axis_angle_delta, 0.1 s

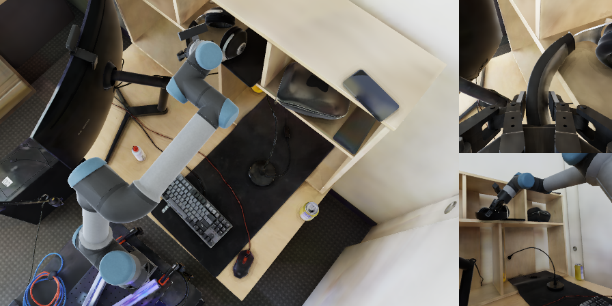R 738 240 512, 30 57 -76, 89 -46 0, 30. Camera 217 -341 1644, 25 20 -95, 62 -78 0

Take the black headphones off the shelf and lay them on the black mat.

position: 0.0 0.0 -0.1; gripper: 0.0
